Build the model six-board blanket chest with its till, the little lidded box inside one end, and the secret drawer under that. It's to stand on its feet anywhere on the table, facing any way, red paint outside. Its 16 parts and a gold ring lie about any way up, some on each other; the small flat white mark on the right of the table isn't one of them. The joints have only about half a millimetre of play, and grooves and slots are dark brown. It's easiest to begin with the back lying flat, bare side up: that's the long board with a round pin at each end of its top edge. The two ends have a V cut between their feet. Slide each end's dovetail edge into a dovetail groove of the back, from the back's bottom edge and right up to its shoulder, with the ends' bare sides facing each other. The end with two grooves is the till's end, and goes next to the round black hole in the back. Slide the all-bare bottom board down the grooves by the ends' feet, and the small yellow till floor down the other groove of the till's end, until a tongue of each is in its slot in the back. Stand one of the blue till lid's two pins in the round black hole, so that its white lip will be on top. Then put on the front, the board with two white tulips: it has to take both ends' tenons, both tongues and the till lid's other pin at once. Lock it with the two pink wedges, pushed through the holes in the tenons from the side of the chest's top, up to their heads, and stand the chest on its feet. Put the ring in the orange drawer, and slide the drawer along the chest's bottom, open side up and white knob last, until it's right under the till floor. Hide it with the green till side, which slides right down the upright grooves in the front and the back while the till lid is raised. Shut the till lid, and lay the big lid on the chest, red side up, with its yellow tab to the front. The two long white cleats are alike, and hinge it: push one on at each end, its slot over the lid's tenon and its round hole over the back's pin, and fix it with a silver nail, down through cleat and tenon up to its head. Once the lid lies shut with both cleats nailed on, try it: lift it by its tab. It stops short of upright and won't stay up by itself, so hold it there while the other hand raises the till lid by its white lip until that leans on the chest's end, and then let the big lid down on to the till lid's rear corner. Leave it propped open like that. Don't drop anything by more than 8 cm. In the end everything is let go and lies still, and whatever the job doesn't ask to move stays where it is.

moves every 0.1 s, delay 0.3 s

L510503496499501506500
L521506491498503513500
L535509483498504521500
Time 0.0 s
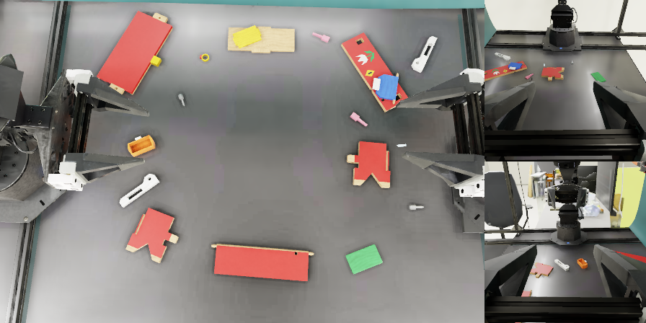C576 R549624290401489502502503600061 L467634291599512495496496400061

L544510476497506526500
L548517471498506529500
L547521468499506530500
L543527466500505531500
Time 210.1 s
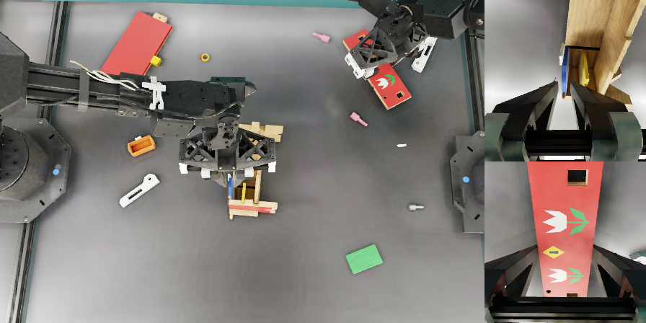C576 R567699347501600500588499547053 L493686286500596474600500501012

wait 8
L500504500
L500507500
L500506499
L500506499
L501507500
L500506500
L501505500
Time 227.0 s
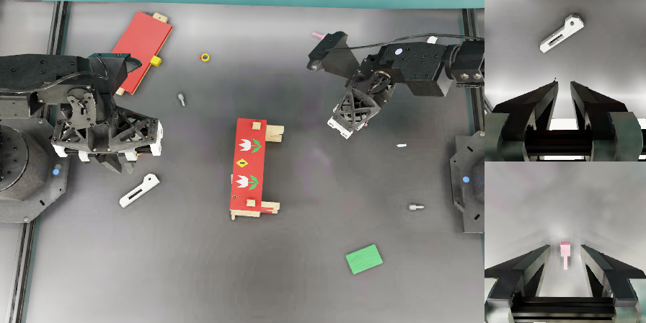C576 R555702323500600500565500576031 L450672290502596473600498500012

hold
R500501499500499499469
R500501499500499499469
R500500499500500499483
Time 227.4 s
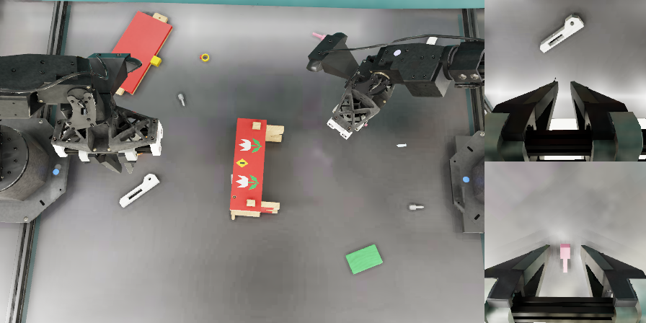C576 R555703323500600500565500576031 L450672290502596473600498500012

R499499500500500500492
R499499500500500500492
R499500500500500500492
hold
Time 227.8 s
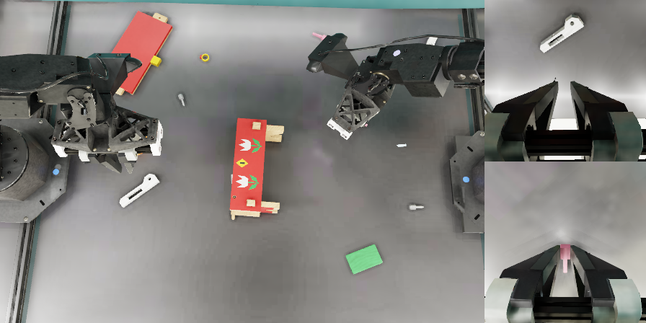C576 R555703323500600500565500576008 L450672290502596473600498500012

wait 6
L515498494498497496540
L529496488495494491540
L551490480491489484534
L567484474488485480515
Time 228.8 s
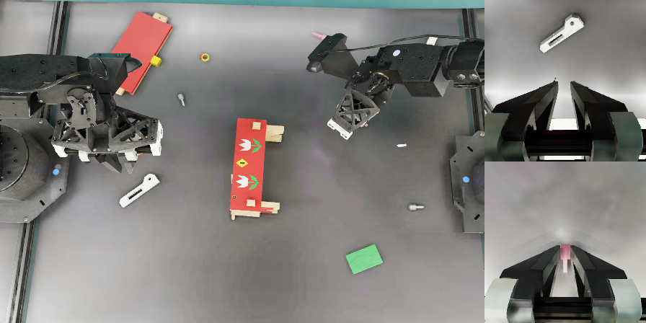C576 R555703323501600500565500576008 L451672289502596473600498501019

L576478472486481477505
L578474472484479477500
L578469476482476477500
L578466479481474478500
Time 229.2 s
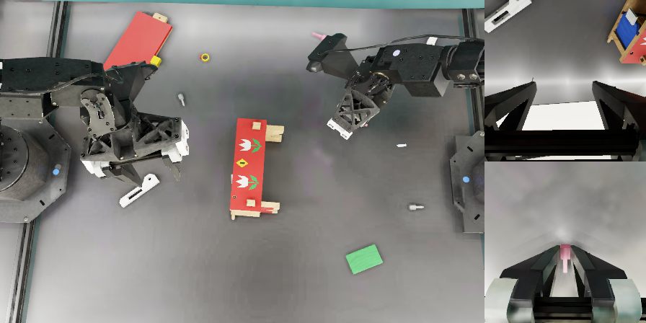C576 R555703323501600500565500576008 L469669283525590465596480518059

L578462486479471479500
L578460490477468479500
L575460500475463480500
L572461507473459481500
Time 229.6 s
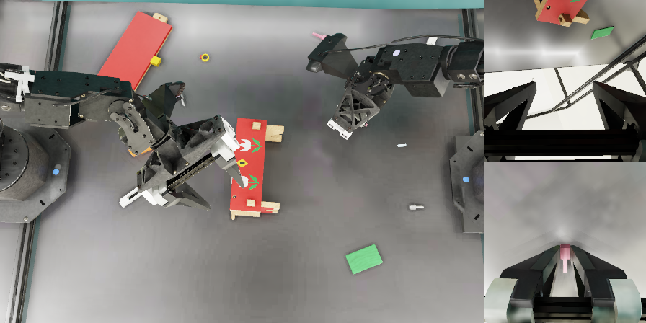C576 R555703323501600500565500576008 L496659276558571461578464551059

R496490501 L561469517473456484500
R493481501500499500492 L551478522472455487500
R477474505500497500492 L536491525473454491500
R463472507501495501492 L524502527473453494500
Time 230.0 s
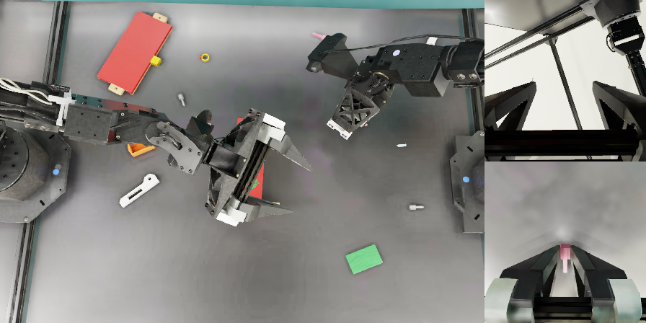C576 R555703323501600500565500576008 L522648277586546479536473589059

R448469507501493501492 L508515525475452498500
R440467506500492500492 L496526521476452501500
R437463504500492500492 L479537511478452505500
R439462501500492500492 L467543505480451508500
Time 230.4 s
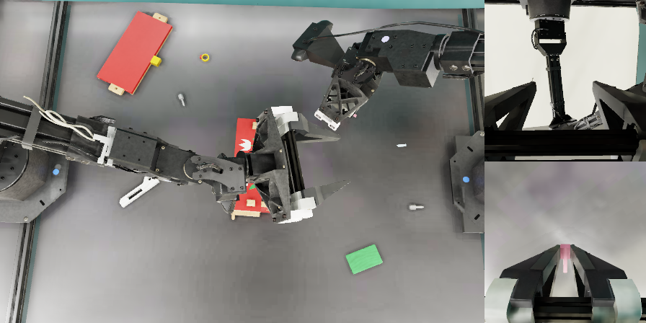C576 R546695325500600500563500578008 L535648287591537520478503597059

R442460497500492500492 L454545493483453512500
R446460494500491500492 L446544485486456515500
R451460489500491500492 L447535479490464515500
R454461487500492501492 L452527476493470514500
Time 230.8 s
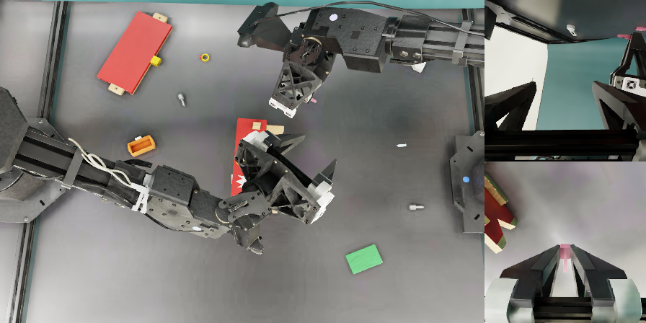C576 R527685327500600500556500583008 L529661293567551554430519569059

R453476480500490501492 L460518478495478511500
R450490476500489501492 L465514480496482510500
R456511474500490501492 L478511491498489506500
R464523475500491501492 L491509500499495502500
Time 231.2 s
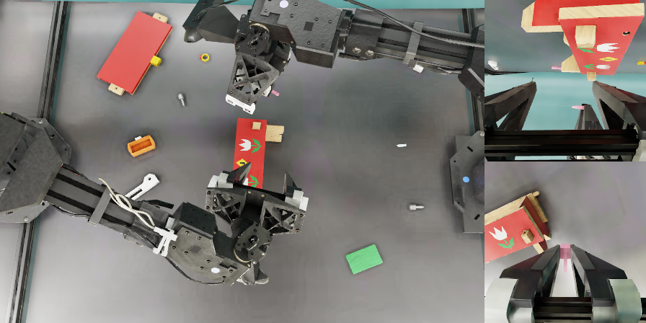C576 R508673325501600500548499588008 L510677289524568570404508526059

R482523484500494501492 L499503503
R497518491500497502492 L500499502
R504509497 L499497503
R507503499 L499497503
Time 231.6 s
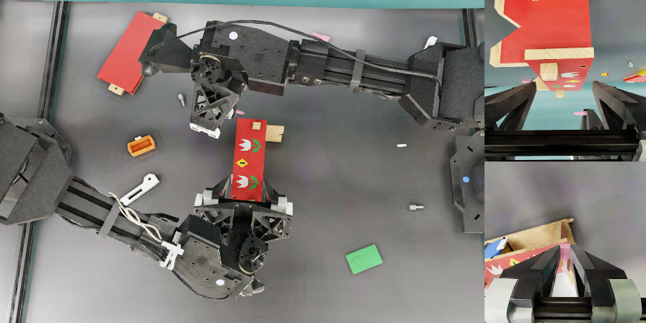C576 R492678316502600500536499593008 L501683285506571570401499510059

R505492500 L499496503
R503487500 L499496502
R503487501 L500495501
R502487500 L501495500
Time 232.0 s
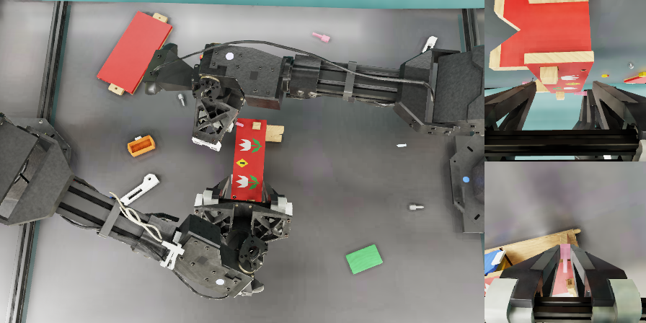C576 R492686315502600500535499594008 L501684285506571570401499510059

R502486500 L501496500
R501487501 L501496500
R500490501 L500497500
R501496501 L500497500
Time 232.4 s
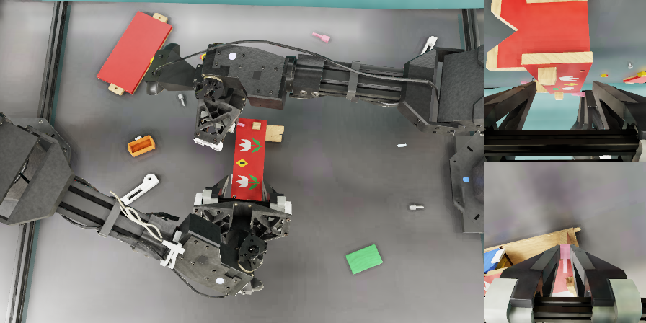C576 R493685314501600500535500594008 L501684285506571570400499510059

L500498500
hold
hold
hold
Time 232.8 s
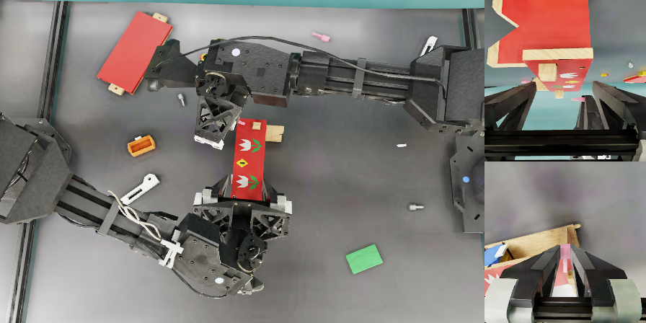C576 R493683314500600500535500594008 L501683285506571570400499510059

R502502501500499500492 L502501502500499500500
R503505500500498500492 L503503503
R504506499 L504504503500498500500
R504506499 L504506504
R505506500 L503508504
R504505500 L503510503
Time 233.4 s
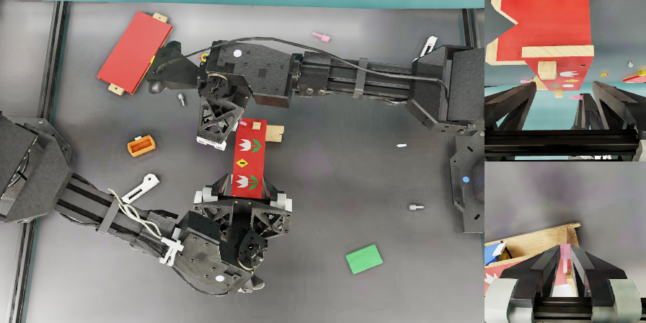C576 R494683314500600500533500594008 L501683286506571570400499509059

R502503501 L502511504
R501502500 L501513504
L500513504
L499515505
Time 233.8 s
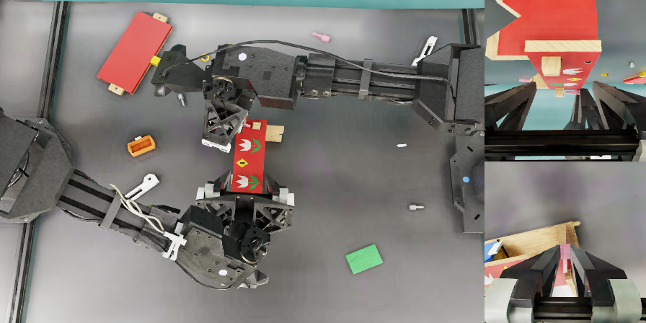C576 R496685314500600500533500594008 L502683288506571570400501507059

L499515506502500503500
L499515505501500503500
L499513503
L498511501
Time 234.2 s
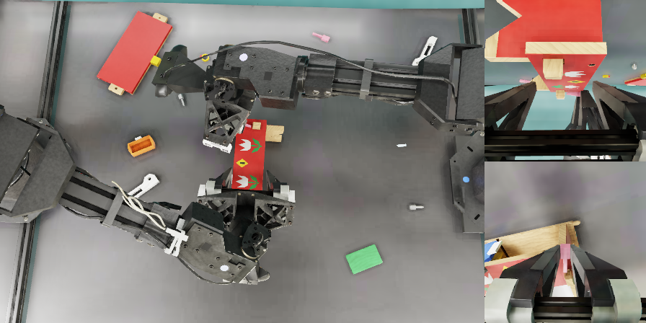C576 R496685314500600500533500594008 L502684289506571570400502507059

L499510499
L498510499
L499507499501500502460
L499505499501500501460
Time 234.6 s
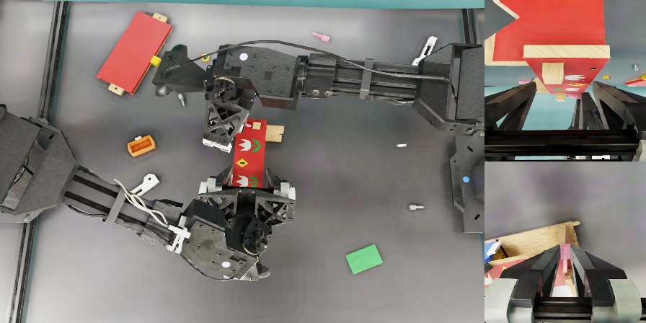C576 R496686314500600500533500594008 L503685290506571570400502507059

L500503499500501500460
L500503499500500500460
L500502499500500500460
L500502499
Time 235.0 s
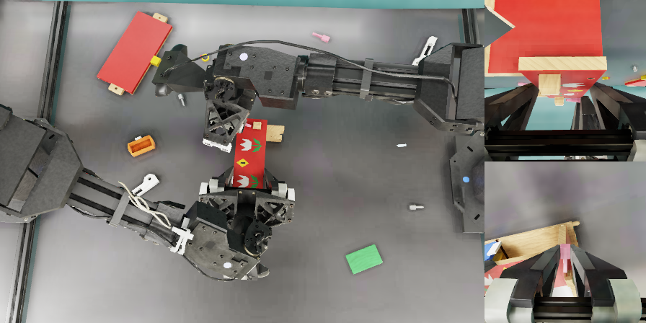C576 R496686314500600500533500594008 L502687291505571570400500507053

L499502499
L499504499
L500504499
L500504499
L499504499
L500500500
R500500500
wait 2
R501500501
R503501500500499501492
R503500500
R504499500
R504500500500499500492
R503499502500498500492
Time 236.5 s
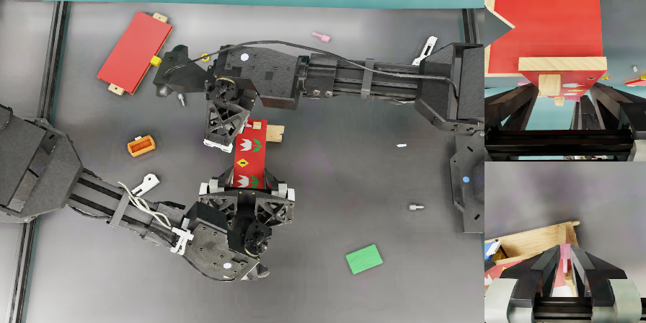C576 R496686314499600500532500595008 L502687291505571571400500507053

R501499501500496500492
R502500501500495500492
R502499501501494500492
R502499501500493500492
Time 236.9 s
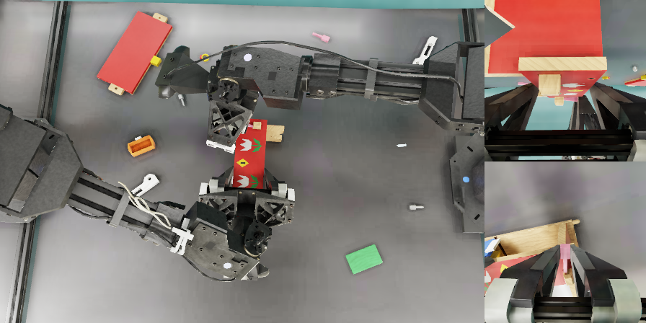C576 R497686314499600500531500595008 L502687291505571571400500507053

R502499502500493500492
R503500501500493499492
R504500500500493499492
R506500498501493500492
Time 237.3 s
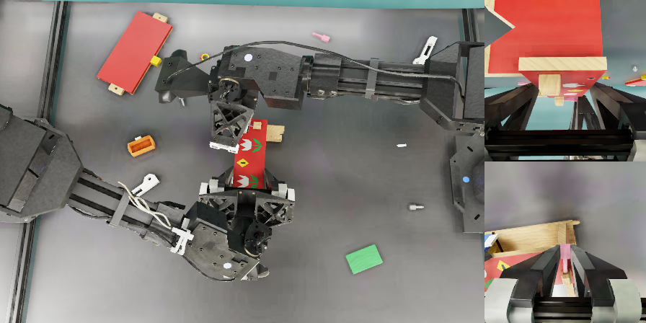C576 R497686314499600500523500597008 L502687291505571571400500507053

R508500498501492500492
R509500497501492499492
R509500498501495500492
R509500499
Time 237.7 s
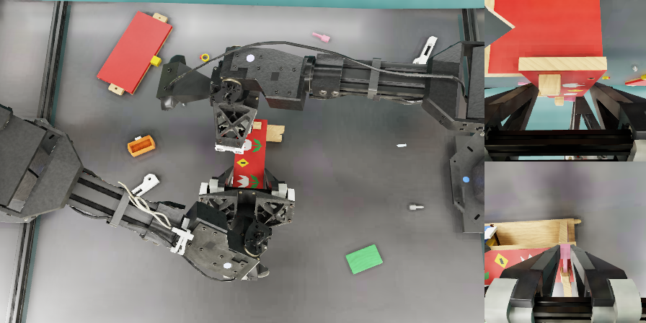C576 R498686313499600499514501599008 L502687291505571571400500507053

R508500500
R508501500500498499492
R509501499
R507501499
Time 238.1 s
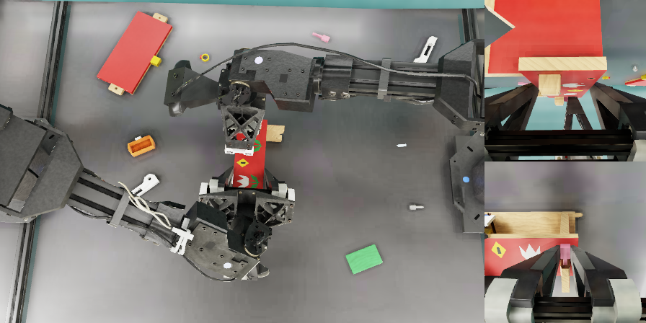C576 R500686312498600500509500600008 L502687291505571571400500507053

R504500499
R503500500
R502500500
R502500500
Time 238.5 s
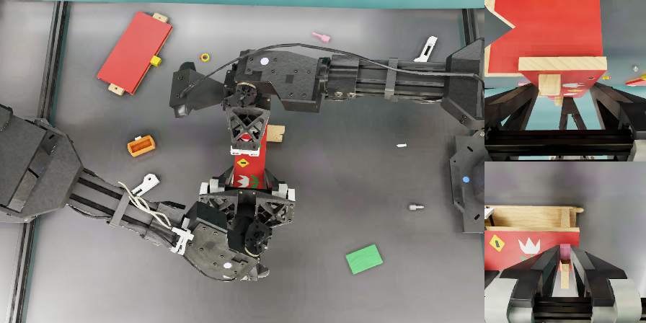C576 R502686312498600500507500600008 L502687291505571571400500508053

R503501499
R502500500
hold
hold
hold
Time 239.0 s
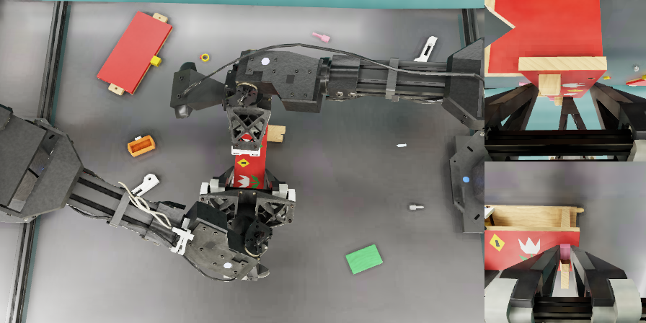C576 R502686312499600500507500600008 L503687291506571571400500508053

R501500500500500500514 L499500500500499500514
R501500501500500500505 L499500500500499500508
R499500501500500500507 L499500500500500500507
R496498500 L501497499
R496496500 L501491492
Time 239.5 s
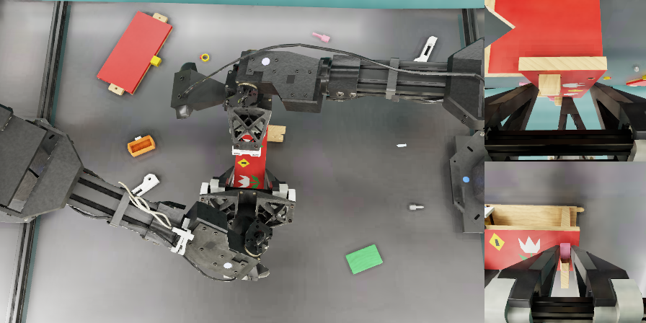C576 R503686312499600500507500600013 L502687291505571570400500507056

R496493500 L499484486
R496484501500500502525 L500482485
R496476501500500502525 L501482481
R495467501500500503514 L502486486
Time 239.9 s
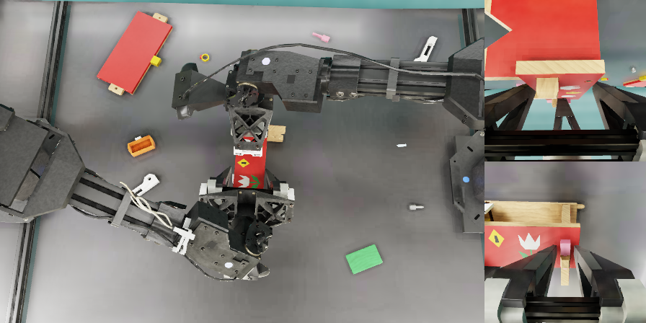C576 R504686312500600500507500600017 L502687291504571570400499506060

R496462501 L502489491
R496467501 L502491494
R496473501 L502491495
R496484501 L503491494
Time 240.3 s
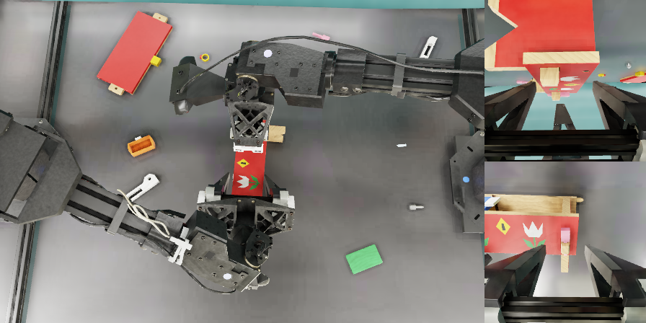C576 R504679312501600500507500600041 L501684287503570571400498506060

R496490501 L502491495
R496493501 L502491495
R496494501 L502493496
R498497508500511502500 L501497499
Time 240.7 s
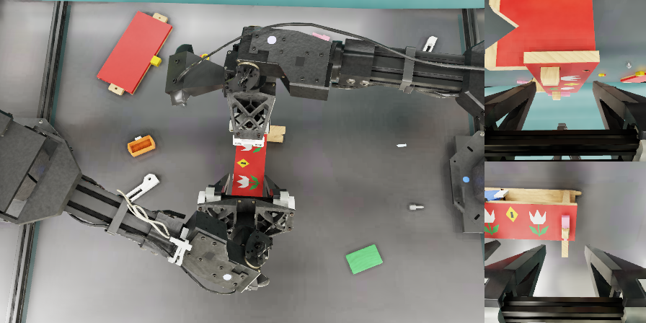C576 R504672312500600500507500600041 L501684287503570571400498506060

R501499515500522503500
R506502525499537503500
R511507532498547503500
R515510535498552502500
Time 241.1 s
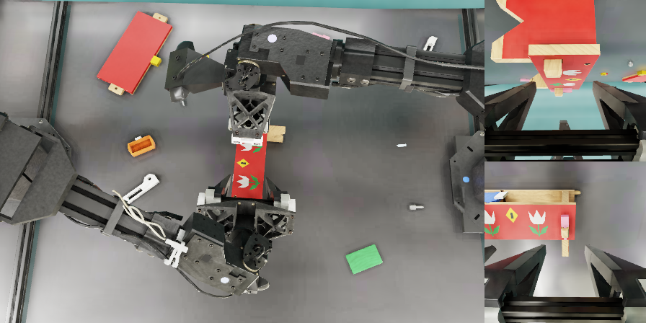C576 R504671313500600500514500599041 L502682286505571570400500507060

R516510535497553502500
R516510533497553502500
R517510532497553503500
R519511531497553503500
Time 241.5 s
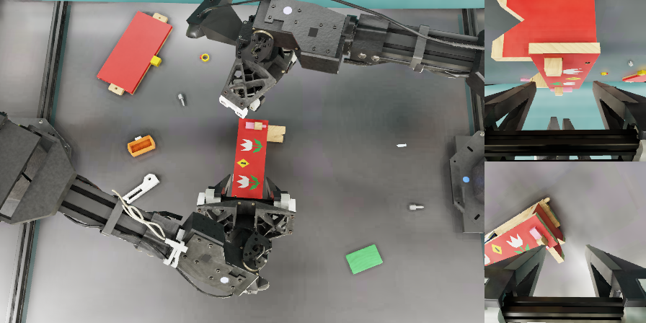C576 R507673324496600500566503575041 L502682286505571570400500508060

R520512531497553502500
R521514530496553502500
R521515529496553503500
R523518528496553503500
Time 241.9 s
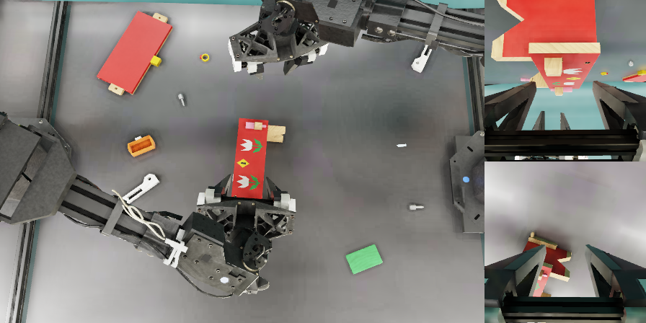C576 R513675334493600500597507524041 L502682286505571570400500508060

R524520528496553502500
R525522526495553502500
R526522525495552503500
R528522524495552503500
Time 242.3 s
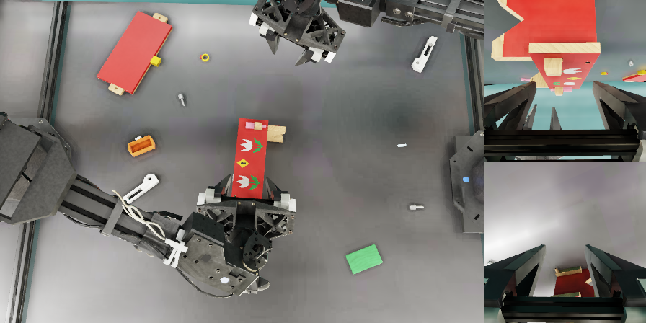C576 R521680345489599501585510449041 L502682286505571570400500508060

R529522523494553503500
R530522521494553503500
R531522520494552504500
R528522516495545503500
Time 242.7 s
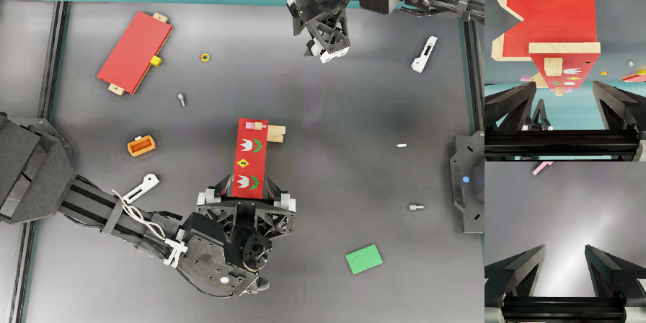C576 R530686355487599504534508406041 L502682286505571570400500508060

R524521513495539503500
R515523506496524501500
R507524502498511500500
R503521498498504498500
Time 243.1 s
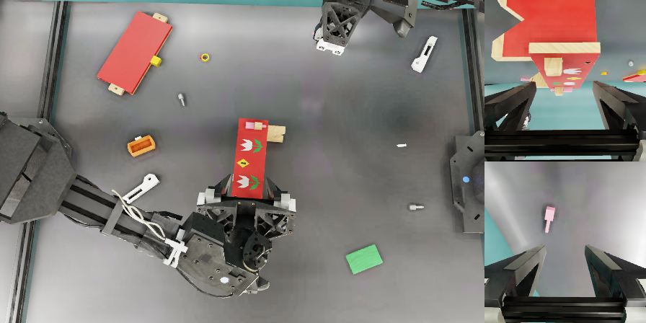C576 R540692362484599507472503404041 L502682286505571570400500508060

R503518497498502498500
R504515495497501497500
R504514496497501497500
R503513496497501497500
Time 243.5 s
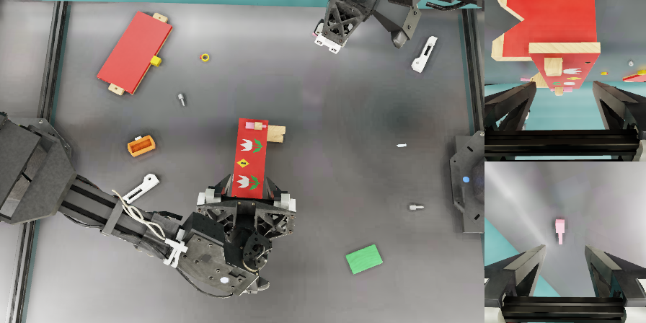C576 R541695365483598510458501409041 L502682286505571570400500508060

R503513496497501498500
R502510497
R502506498
R502504498
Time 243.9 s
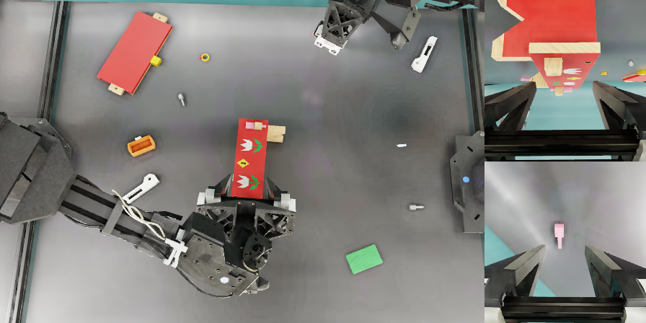C576 R542696364484598509457501410041 L502682286505571570400500508060

R500502499
hold
hold
hold
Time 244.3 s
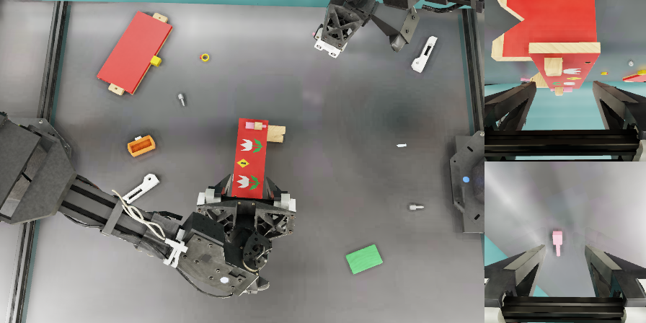C576 R542698364485599507457500410041 L502682286505571570400500508060

hold
R500503500
R500506500501499500500
R500506501
R500507500
R500507500
R499506500
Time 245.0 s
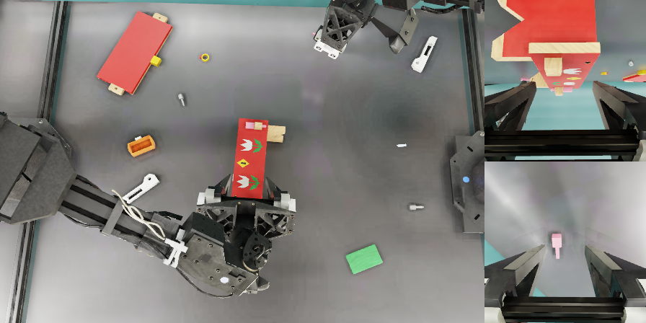C576 R542699364485599507457500410041 L502682286505571570400500508060

R500507500
R499507500
R499505500
R500503499
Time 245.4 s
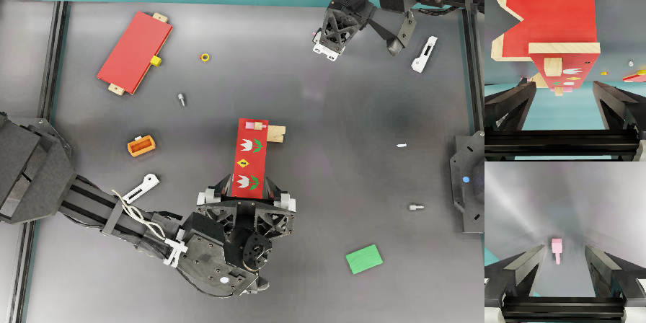C576 R542701364485599507456500410041 L502682286505571570400500508060

hold
hold
hold
R499500499500499499460
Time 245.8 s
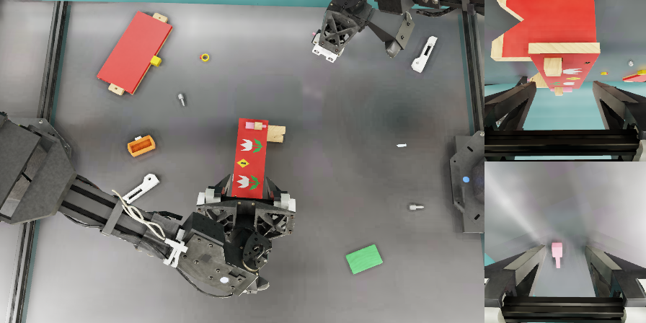C576 R542703364485599507456500410041 L502682286505571571400500508060

R500500500500499499460
R499500499500499500473
R500500501500500500491
R500500501500500500491
R500500501500500500491
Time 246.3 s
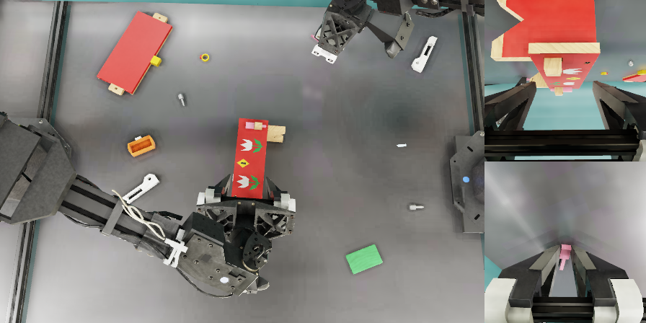C576 R542703363485599507457500410010 L502682286505571571400500508060

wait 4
L498495501497492495500
L496490504493484490500
L493482506488473483500
L492476509485466479500
R501490500 L492470509483461477500
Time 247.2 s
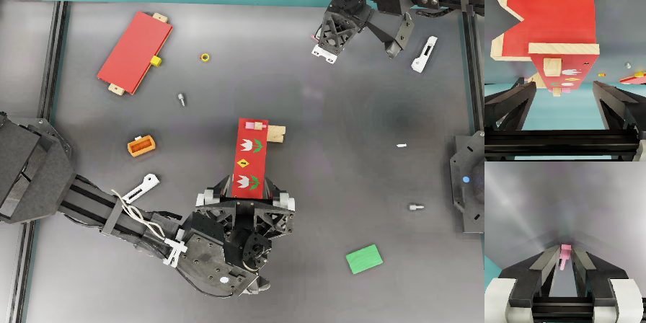C576 R542703363485599507457500410010 L501682286504572569400503503060

R502480499 L491468507482458476500
R504466497 L491466505482457477500
R505455496 L491467504481456479500
R511443491 L493473503481455482500
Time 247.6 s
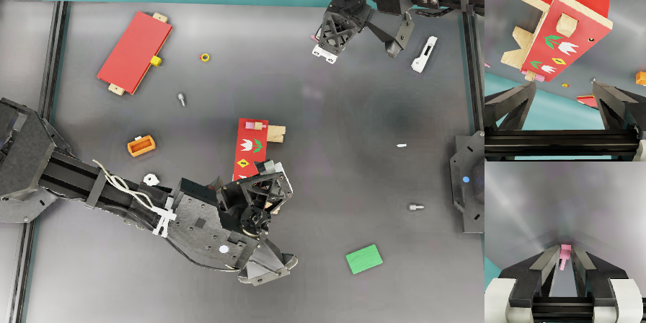C576 R542703363486599506457500410010 L498674288497583556412524459060

R516435486 L495480504481454485500
R525429479 L499489506482453489500
R530429473 L502495507482452492500
R536431467 L507505510482452496500
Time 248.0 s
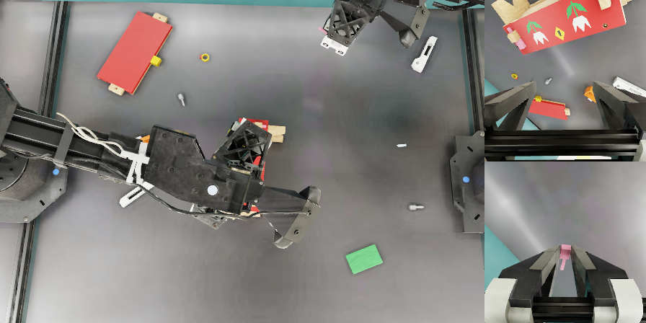C576 R544692361486599506458500409010 L494665289494593537449529419060

R539434465500500500491 L510512513482451499500
R528441461501485498491 L513522515483451503500
R516448459502469495491 L515529518482451506500
R496460464503456494491 L516531520482452508500
